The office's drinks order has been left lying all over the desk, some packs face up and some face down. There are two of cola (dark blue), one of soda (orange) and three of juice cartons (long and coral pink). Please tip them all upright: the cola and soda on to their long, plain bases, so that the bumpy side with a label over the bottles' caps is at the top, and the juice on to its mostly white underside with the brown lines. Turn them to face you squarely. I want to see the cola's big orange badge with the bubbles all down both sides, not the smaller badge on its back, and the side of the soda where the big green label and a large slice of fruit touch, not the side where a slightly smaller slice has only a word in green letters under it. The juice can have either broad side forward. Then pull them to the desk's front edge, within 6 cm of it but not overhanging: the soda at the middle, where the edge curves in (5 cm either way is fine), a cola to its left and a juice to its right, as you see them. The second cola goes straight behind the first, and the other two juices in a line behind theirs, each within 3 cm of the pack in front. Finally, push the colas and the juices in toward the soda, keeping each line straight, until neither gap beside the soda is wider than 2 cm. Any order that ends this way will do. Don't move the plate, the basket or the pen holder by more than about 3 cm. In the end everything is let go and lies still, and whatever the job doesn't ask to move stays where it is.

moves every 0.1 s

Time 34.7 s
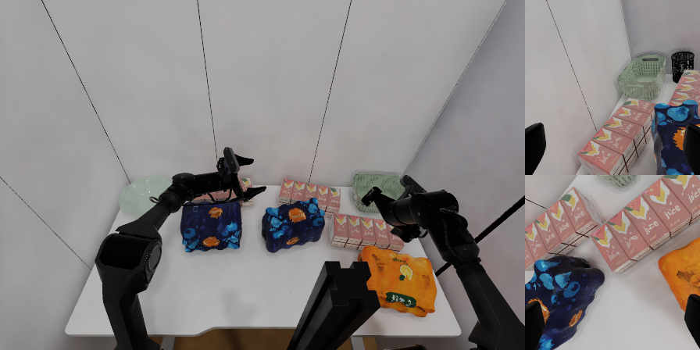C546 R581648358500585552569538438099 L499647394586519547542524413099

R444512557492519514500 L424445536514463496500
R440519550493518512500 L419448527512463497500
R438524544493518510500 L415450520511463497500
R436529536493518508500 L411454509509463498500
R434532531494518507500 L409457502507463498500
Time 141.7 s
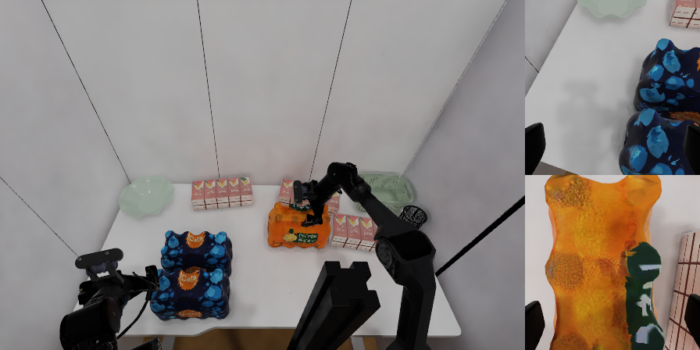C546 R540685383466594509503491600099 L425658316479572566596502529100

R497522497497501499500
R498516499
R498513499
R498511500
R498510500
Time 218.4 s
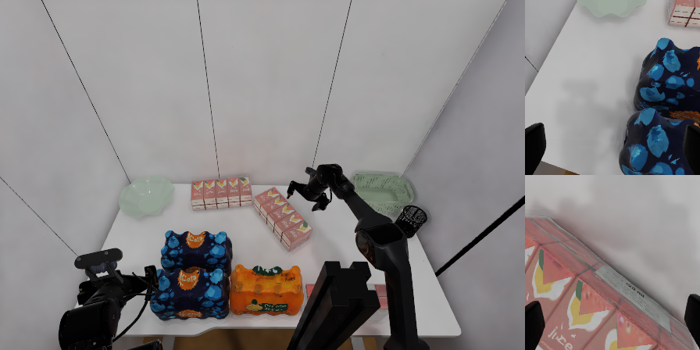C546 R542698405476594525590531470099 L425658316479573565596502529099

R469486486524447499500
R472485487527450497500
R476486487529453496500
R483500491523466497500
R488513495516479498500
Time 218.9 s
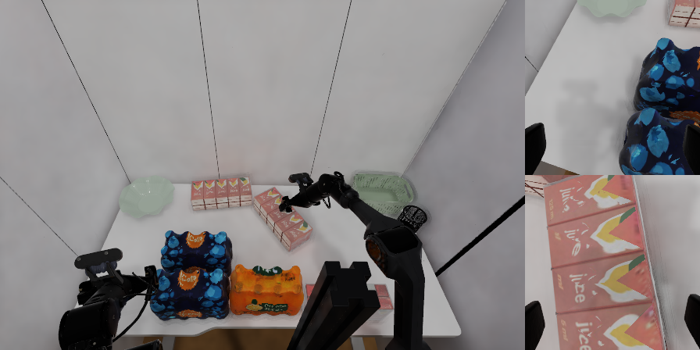C546 R532696398459586531585524547099 L425658316479573565596502529099

R493512499509490500500
R496505501505496500500
R497499502504499501500
R497499501
R497499501
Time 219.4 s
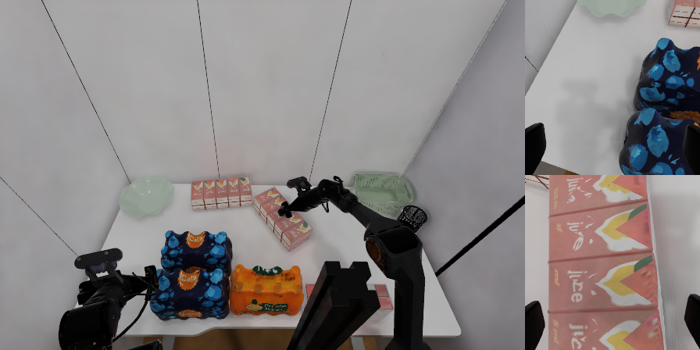C546 R532699398457584533582522552099 L425658316479573565596502529099

R498497501
R498497501
R498497500
R498498500
hold
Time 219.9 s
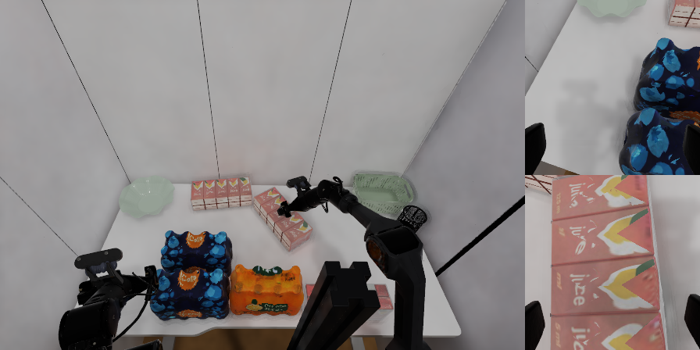C546 R531698398457583534582521553099 L425658316479573565596502529099

hold
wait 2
R499511500
R497522499
R496528499
R495531499499499499500
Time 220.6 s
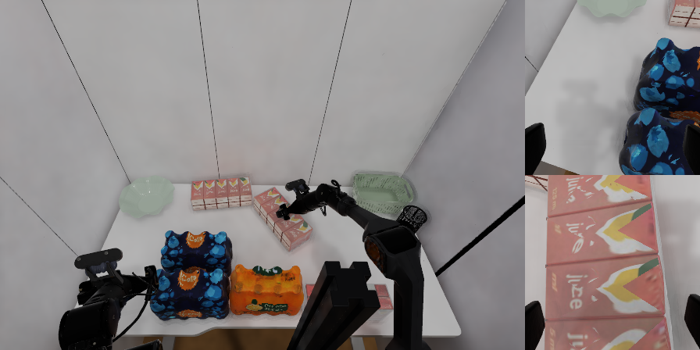C546 R530702398456583535582521553099 L425658316479573565596502529099

R486526490496497500500
R476521481495496501500
R479514482495496501500
R485519481494496499500
R485526474492494497500
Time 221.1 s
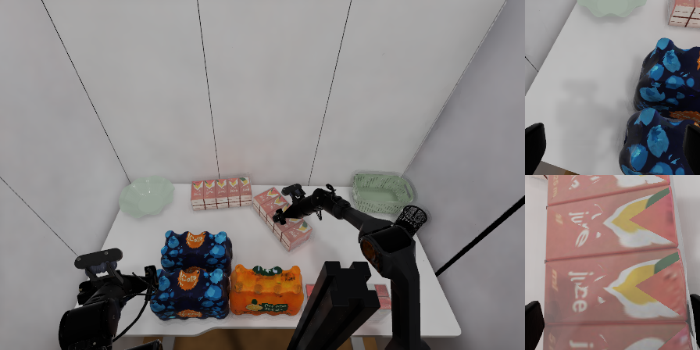C546 R527707396456583535582521553100 L425658316479573565596502529099

R481526470495492491500
R478525466499491485500
R475520464501493482491
R474517463503495480491
R476515467505495477490
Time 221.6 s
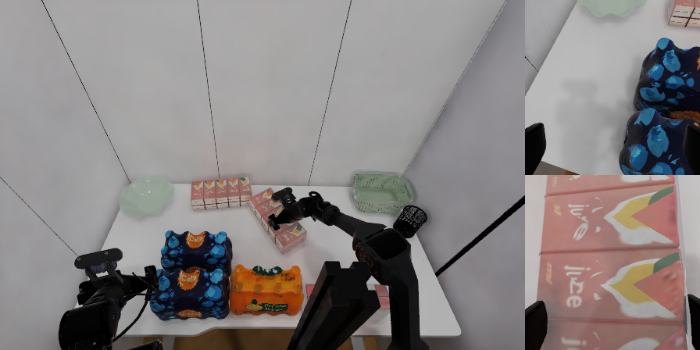C546 R522706392469585542583503555092 L425658316479573565596502529099

R480514471507496476493
R483514475508497476491
R484513478509498477493
R484512481509499478491
R484511483509500478493
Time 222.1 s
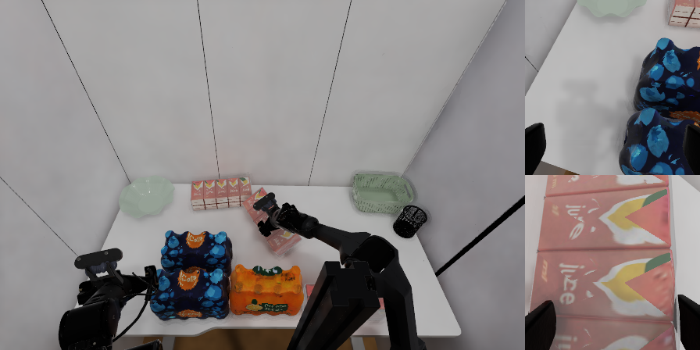C546 R515702388491581557579471554080 L425658316479573565596502529099

R485511485509500481491
R486511487508500483494
R489510489505501489491
R491509491502501493493
R492507493500501496488
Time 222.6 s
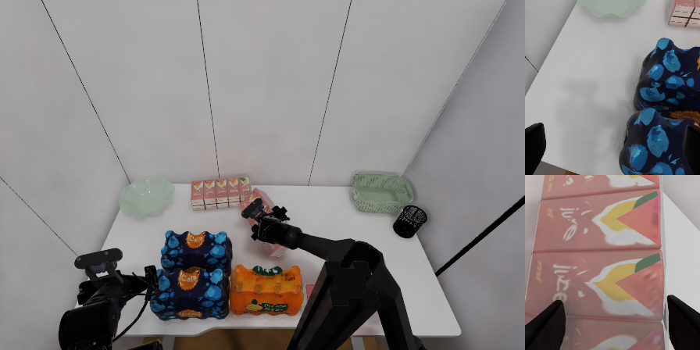C546 R511700386503575566573453550066 L425658316479573565596502529099

R491504493500502498490
R488503490500501498491
R485503488499501499495
R481503486499500499491
R481504486499500500493
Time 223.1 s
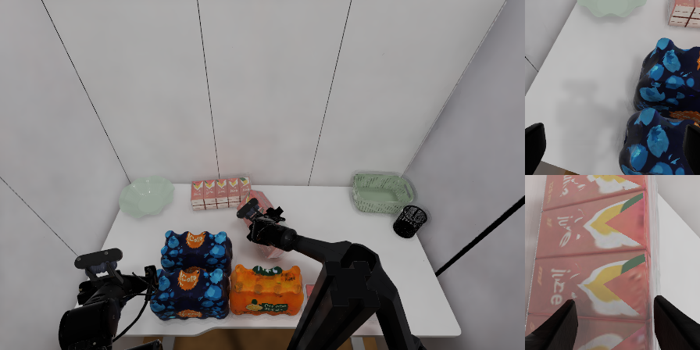C546 R508698384505574567573451549052 L425658316479573565596502529099

R485506489
R489509491
R493510494499503498500
R496510496499503498500
R499508497500503498500
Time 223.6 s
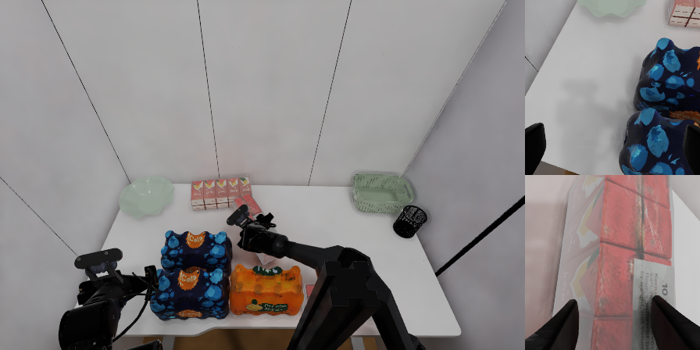C546 R499700378501575566571454553049 L425658316479573565596502529099

R503503500501504498500
R506497505501505498508
R504494504501504498508
R503495503501503498505
R504498503501502498500
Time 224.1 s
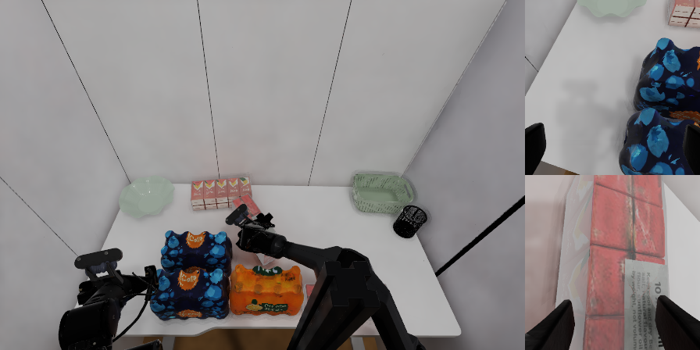C546 R499699378503575566573453550057 L425658316479573565596502529099

R505500502
R504500502
R504500502
R504501502
R504501502
R502500502
R501500502
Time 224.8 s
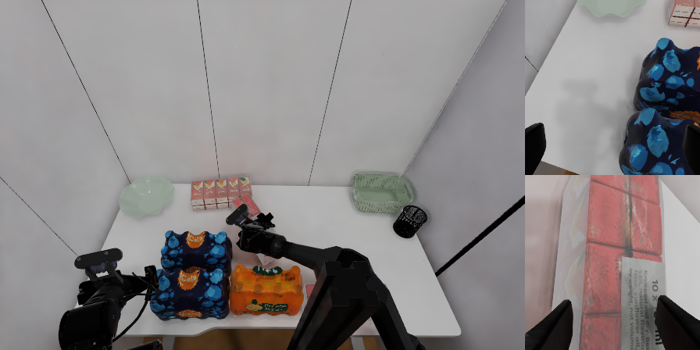C546 R500699378504575566572452550058 L425658316479573565596502529099

R502500502
R502500502
hold
hold
R500483500
R500465501499501500500
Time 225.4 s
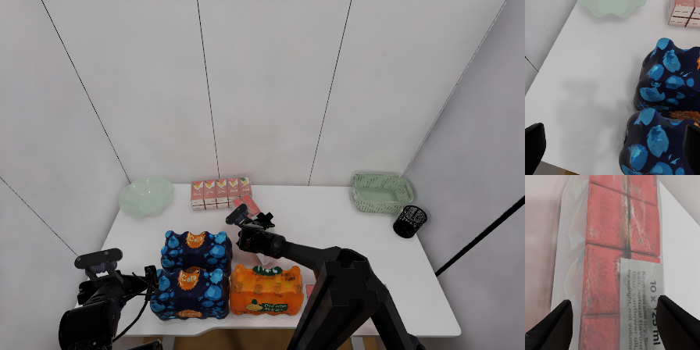C546 R500697379505575566572451549058 L425658316479573565596502529099

R505463507488506508536
R510468513477512517536
R507476515469510525521
R501484512467506529500
R495505505473500521500
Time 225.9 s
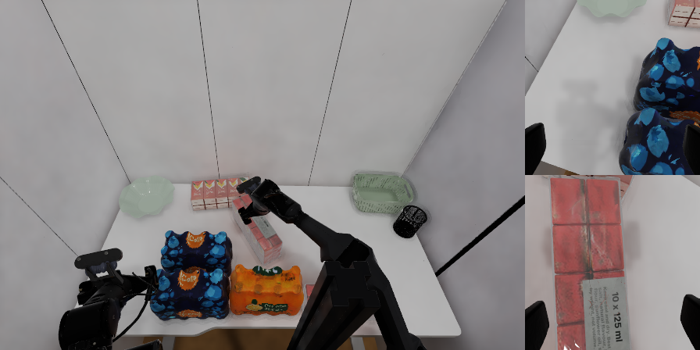C546 R503685386491591541587488547093 L425658316479573565596502529099

R492520499481498513500
R492520495489497506500
R492511495495498503500
R493501497498498503500
R495496498
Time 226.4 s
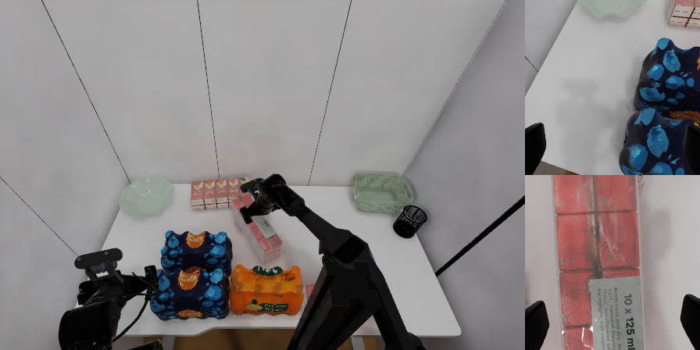C546 R502691385485595528587499549093 L425658316479573565596502529099

R495497498
R495497498
R496497499
R497497500
R498497501
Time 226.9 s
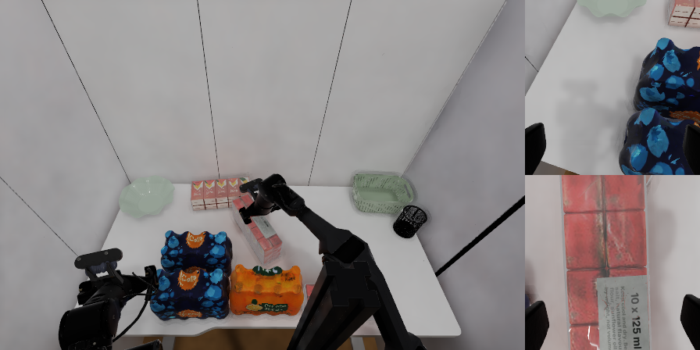C546 R501691384483595527587501550093 L425658316479573565596502529099

R499497501
R499498501
R499498501
R499498501
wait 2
R499508500500500499500
R498518500499500498500
R498527500497500497500
R499535499496500496500
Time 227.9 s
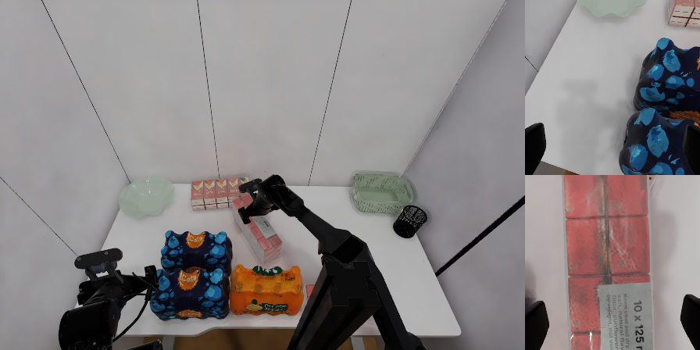C546 R500694385482595527586502550093 L425658316479573565596502529099

R500534498496500496500
R500527498497500497500
R500519497498500497500
R501515497498500498500
R501513497498500498460
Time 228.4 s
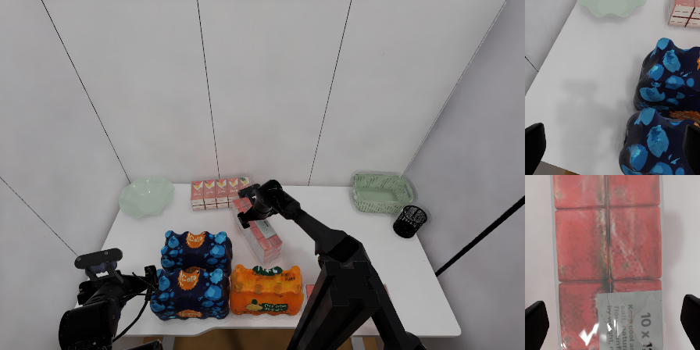C546 R500699385484595526586501550086 L425658316479573565596502529099

R501511497498500498460
R501510497498500498460
R502510498498500497460
R503505498498501498460
R503500498498501498460
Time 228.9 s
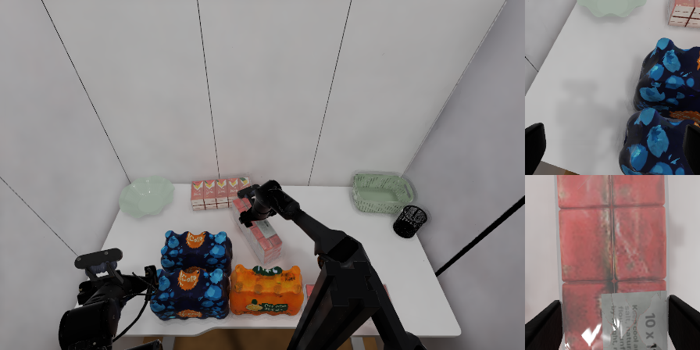C546 R499700385484595525586501551070 L425658316479573565596502529099

R513500494499500498490
R523501490
R534502484498493498490
R543502480498487497490
R543502483497487497490
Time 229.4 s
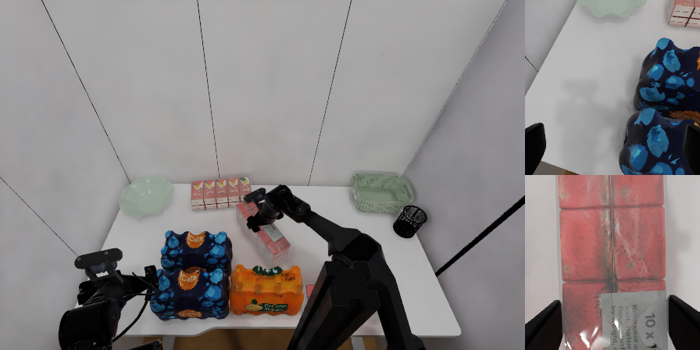C546 R505700381480595526583502556070 L425658316479573565596502529099

R546503482497486496490
R547503481498484496490
R543503483498486497490
R544502482498484497490
R546503480498483497490
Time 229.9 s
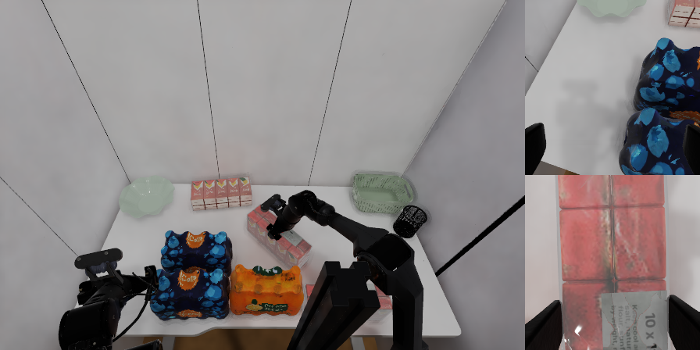C546 R520700375475595521569502572070 L425658316479573565596502529099

R542503481498484496490
R500500500500500500490
R500500500500500500490
R497499502499504500490
R498500502500503501490
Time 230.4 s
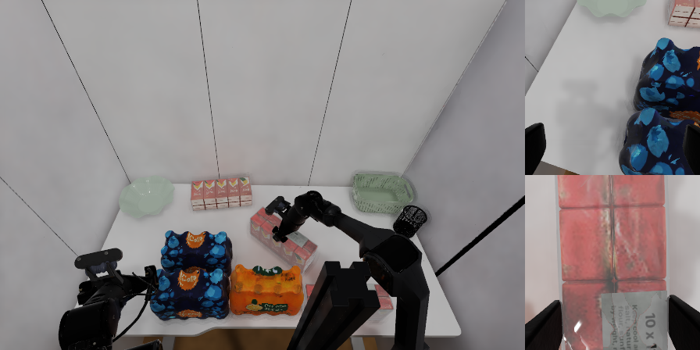C546 R523700373475595519565501576070 L425658316479573565596502529099

R498500502500503501490
R498496502500503501490
R498491502500503502490
R507492498500500502490
R517493494500497501490
R529494487500492501490
R539494482500488500490
R537494484500488500490
R539494484500488500490
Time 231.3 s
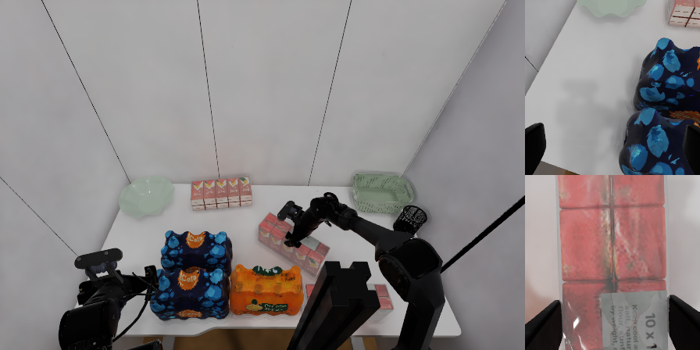C546 R533700368472595516556502583070 L425658316479573565596502529099

R539494483500487500490
R535495484500489500490
R536494483500488500490
R539494481500486500490
R535494482500487500490
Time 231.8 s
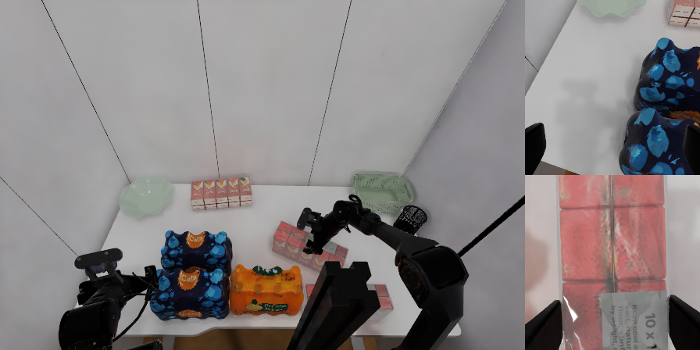C546 R547700362469594512542503591070 L425658316479573565596502529099

R536494481500486500490
R538494480500484500490
R531494482500486500490
R530493482500484500490
R529494481500481501490
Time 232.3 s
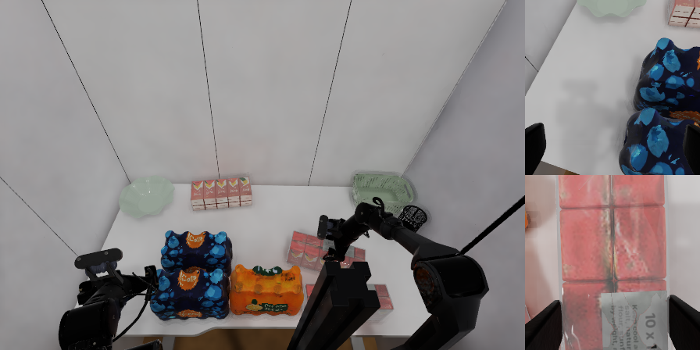C546 R559700357468594507528503596070 L425658316479573565596502529099

R531493479500477501490
R533493477500476501490
R519493472500482501490
R507493469499489501490
R498493470499493501490
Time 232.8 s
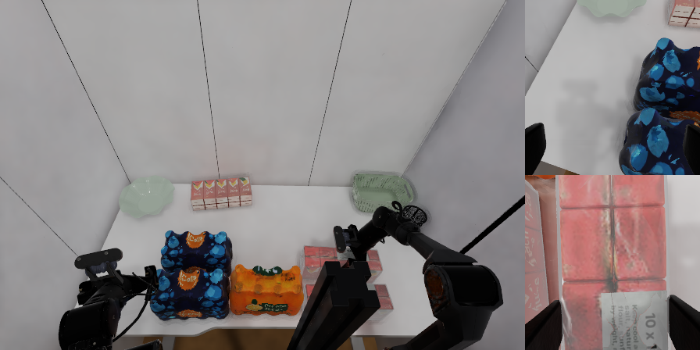C546 R569700348467594499504502600070 L425658316479573565596502529099

R494493474499496501490
R492492478
R492492484
R492495487
R493498490
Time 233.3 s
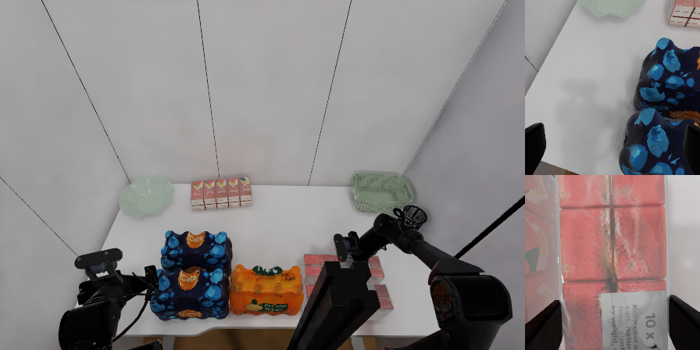C546 R569700343468595498501502600070 L425658316479573565596502529099

R493498491
R494499494
R495501497
R495502499
R495502500
R495502500
R495502499
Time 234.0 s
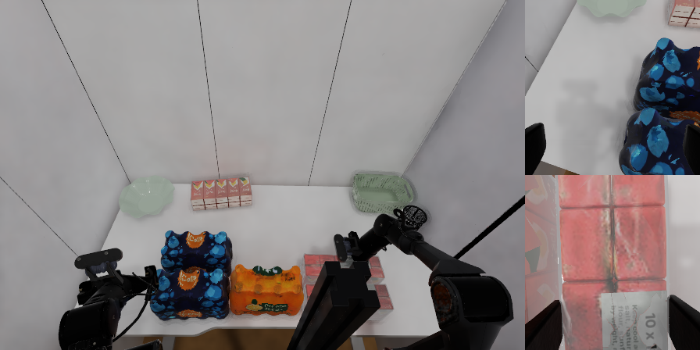C546 R569700343468595499501502600070 L425658316479573565596502529099

R495502499
R495502499
R496501499
R496501499
R495502499
R496501499
R496501499
R496501499
R496501499
R496501499
R496501499
R496501499499500501514 L501488515497508504460
R496501499499500501514 L502477530494516507460
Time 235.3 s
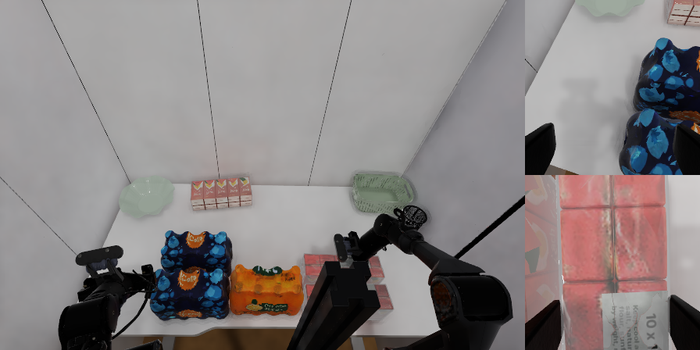C546 R568700343467594498501502600076 L425657318481574564597504525074

R496501499499500501511 L502467552491526511460
L502463567490532513460
R501481500 L502471577490535512470
R501462500 L502479581491536512488
R512444496502513498517 L502491582493536511500
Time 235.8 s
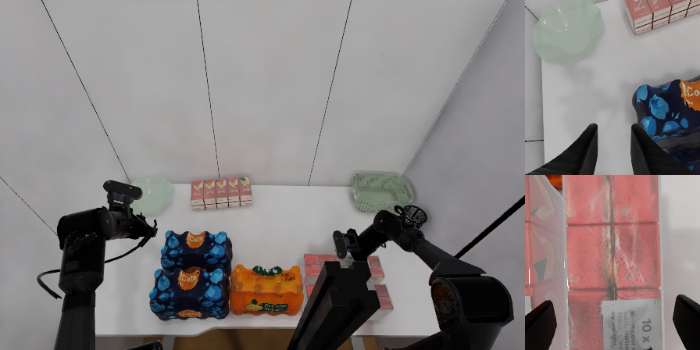C546 R567694343465594498502502600087 L425646348496582557596520479023

R524436490504527496517 L502499582494535511500
R534443483506542495508 L503509581495535510500
R540453480507550495500 L504516580496535509500
R541463477508553498500 L505526577497535508500
R540469473509554501500 L506533574499534507500
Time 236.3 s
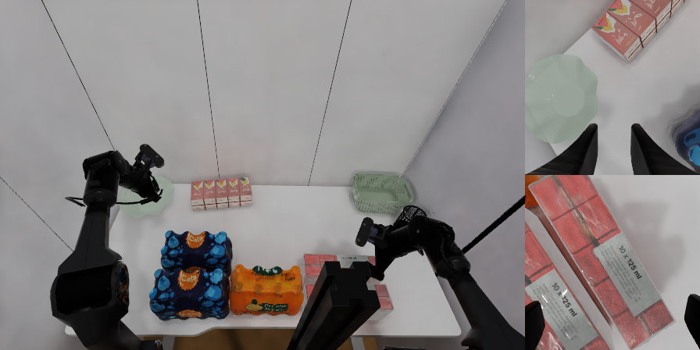C546 R578674338475594524550492586099 L424652380509587549575526439023

R537473471511554504500 L508541569500533506500
R536475470512554505500 L510546565501533506500
R534478470515554507500 L511552559501532505500
R534480470517554509500 L512556554502532505500
R532482470520552511500 L513562546502531504500
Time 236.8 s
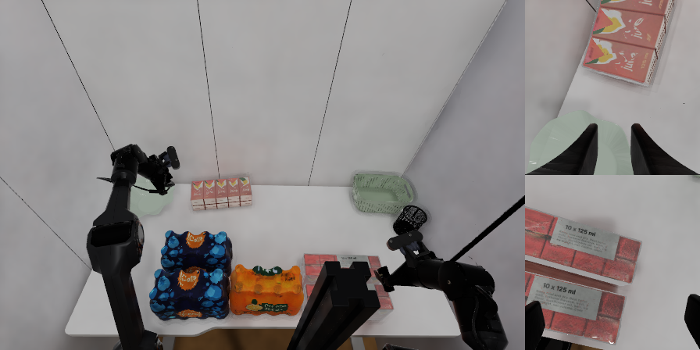C546 R591663324498584554597490520099 L426679410525588540535530411023

R530482470522551512500 L515566540502529503500
R525485475521542511500 L513556525501522501500
R521489480518535509500 L511545512499515499500
R513493489511520504500 L508521504499508499500
R507495496506510501500 L506502503501504499500
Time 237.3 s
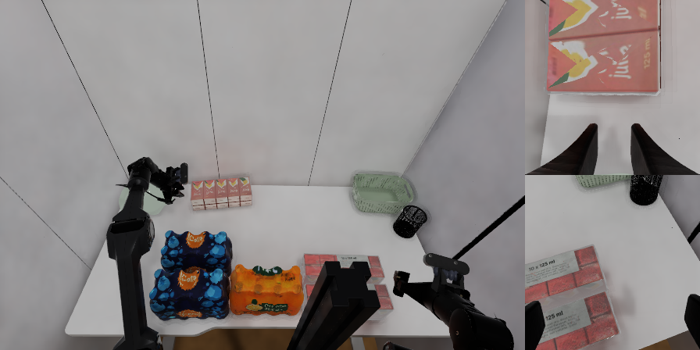C546 R599659315517572567596504471099 L428702418532589532513529405023

R502496500504504499500 L505492502
R501497500503502498500 L505490502
R501497500502501498500 L505491501
R501498500 L505491501
L504493500
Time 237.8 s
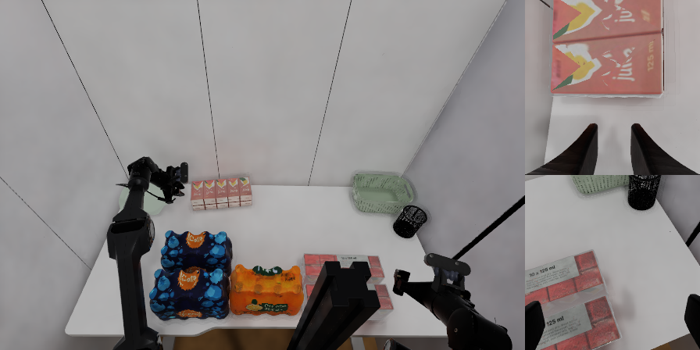C546 R599658315519570569595504469099 L429701418533589532513530405023

L504494500
L502495500
L501497500
hold
hold
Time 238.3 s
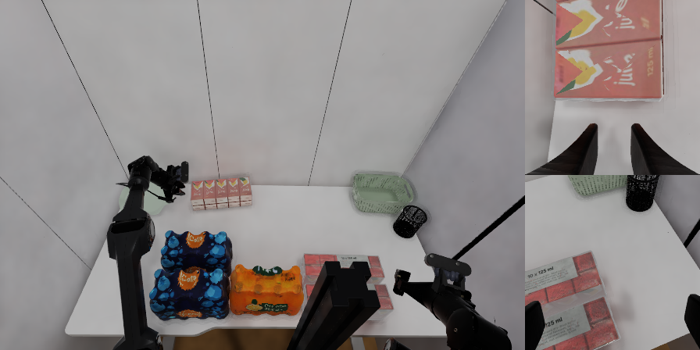C546 R599658315520569569595504469099 L429700418534588533512530405023

hold
hold
hold
L501514500
L503528499499500500500
L503537499
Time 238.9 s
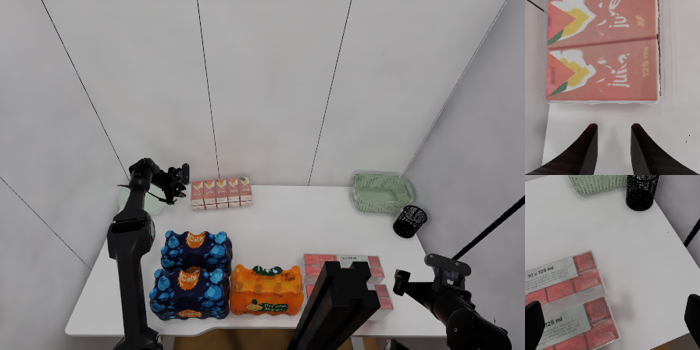C546 R599658315520570569595504469099 L430704418534588532512530405023

L503540500
L505533501
L508526501
L520518494497498499500
L531514487495495498500
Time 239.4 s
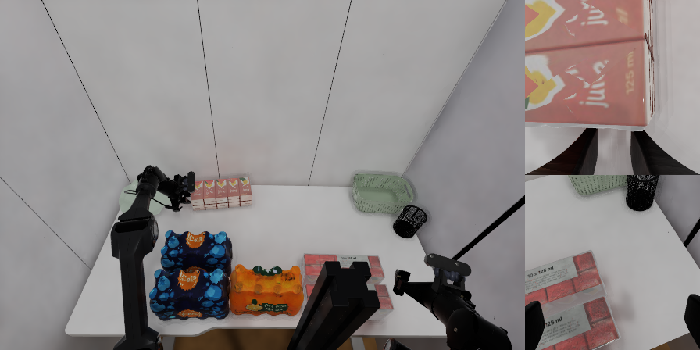C546 R599658315520570569595504469099 L434713417534589531512529405023

L525510488495495498500
L531508483494493496500
L539508476492492495500
L534508480493494496500
L535507479493493495500
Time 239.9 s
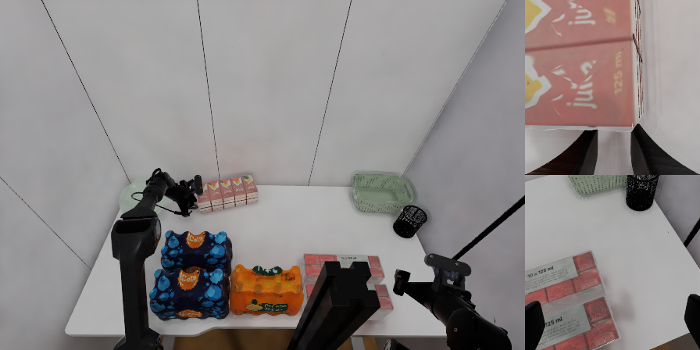C546 R599658315520570569595504469099 L441713412533590530523524406023

L534506478494491494500
L535505476494489493500
L536504476494488493500
L539503477494487492500
L540503478494487492500
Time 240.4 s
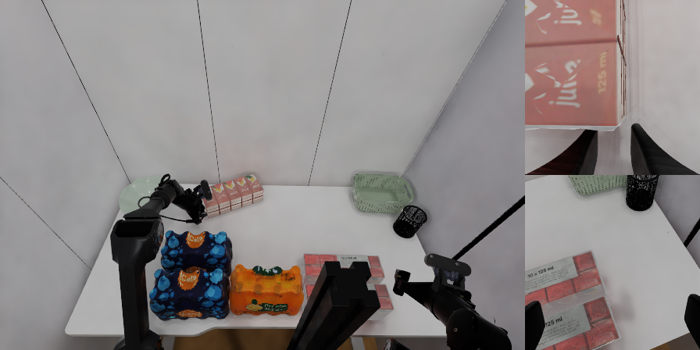C546 R599658315520570569595504469099 L452714402534590529541514410023

L541503480494487492500
L541502482494487492500
L538501485496488493500
L534501488497489493500
L528500492498492495500
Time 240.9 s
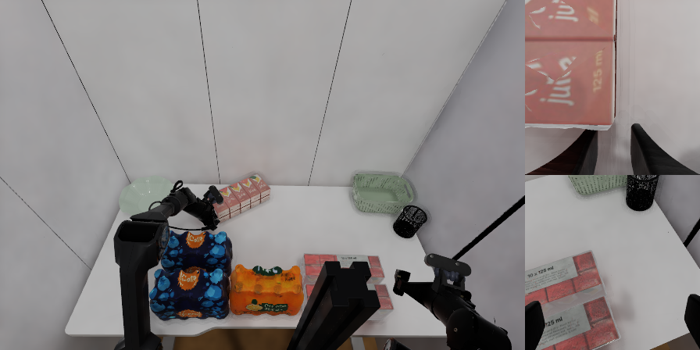C546 R599658315520570569595504469099 L464714395536589528555503417023

L522499496499493496500
L515499499500496497500
L510499501501498498500
L501500501
L495501500
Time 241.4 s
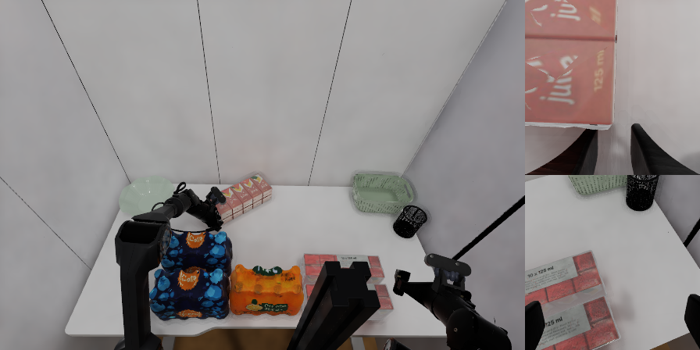C546 R599658315520570569595504469099 L466714393537589528559500419023

L491501500
L491501500
L489495498
L487488495
L489491495
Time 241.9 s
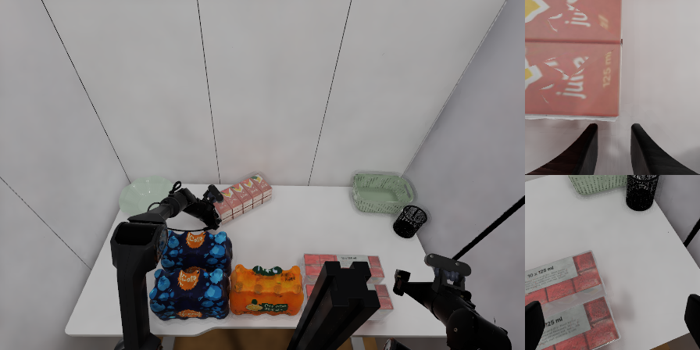C546 R599658315520570569595504469099 L465711394539587530559502419023

L492497495
L495504495
L495506495
L495506495
L495506495
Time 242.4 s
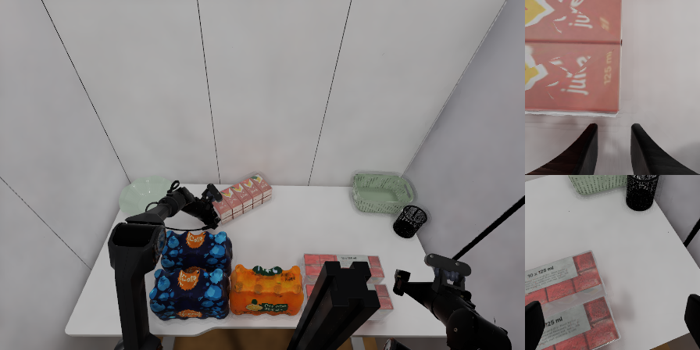C546 R599658315520570569595504469099 L464710393539587530559502419023

L495505497
L497503499
L498501500
hold
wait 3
L500482502500498500500
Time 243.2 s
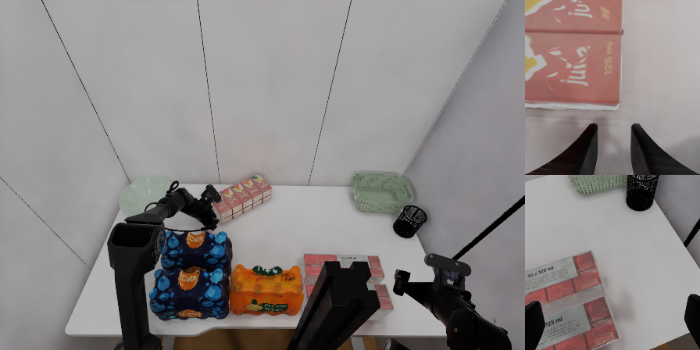C546 R599658315520570569595504469099 L463710392538588529559501419023

L499464503500497499500
L499455530499485495540
L500454555499473492540
L501467570497463488540
L502482572495459485533
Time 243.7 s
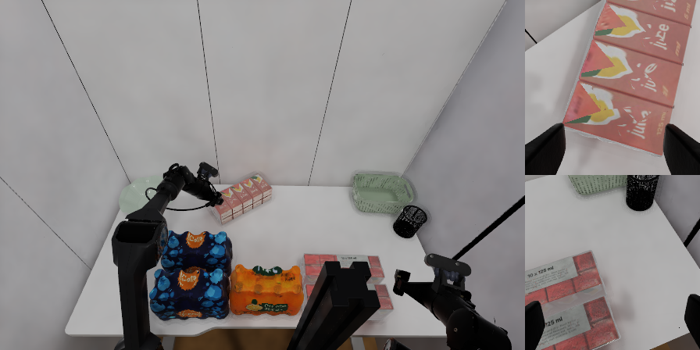C546 R599658315520570569595504469099 L462694410535585539581494442076

L504492566495458482520
L507493561496458480507
L508495556497457478500
L507496552498457476500
L506510536499468481500
